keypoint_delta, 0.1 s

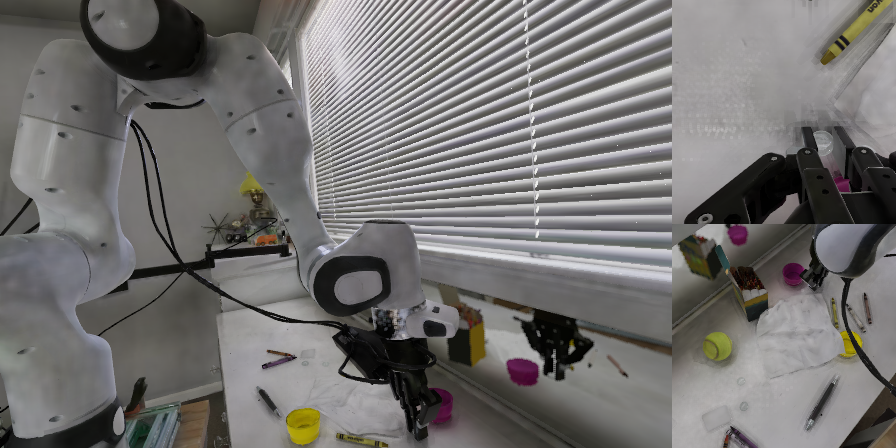R 99 373 527, 8 100 3, -35 -1 94, 19. Camera 389, 0 5 100, 100 9 0

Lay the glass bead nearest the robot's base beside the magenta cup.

R502502501494501518507501483
